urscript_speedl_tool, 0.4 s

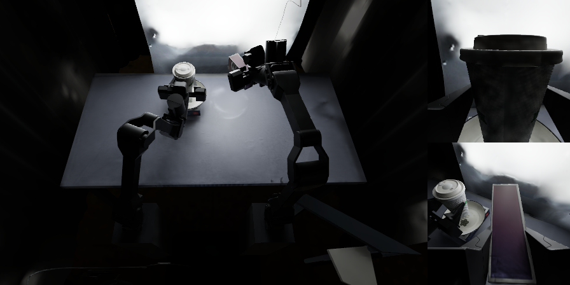R 117 617 641, -41 55 73, 87 0 49, 27. L -107 743 717, 6 -9 99, 100 -1 -6, 73. Camera 906, 2 87 49, 100 -2 0

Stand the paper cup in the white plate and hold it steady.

speedl(in_tool([0.000, 0.000, 0.000, 0.00, 0.00, 0.00]), a=5) # right
rq_move(203) # right
speedl(in_tool([-0.022, 0.000, -0.002, -0.01, 0.00, 0.00]), a=5) # left
rq_move(42) # left
